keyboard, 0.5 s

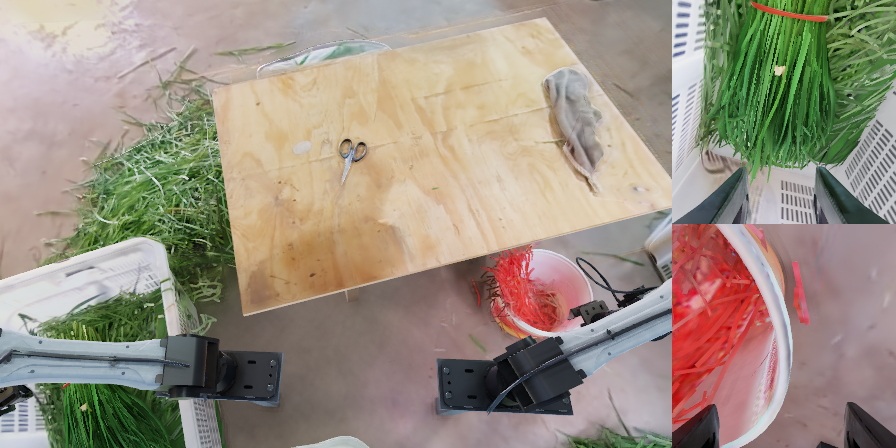R 552 1012 233, -8 99 13, 31 15 -94, 62. L -663 832 66, 1 100 0, 78 -1 63, 33. Camera 1220, -4 88 47, 100 4 0

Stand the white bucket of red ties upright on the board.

R> w1 x1
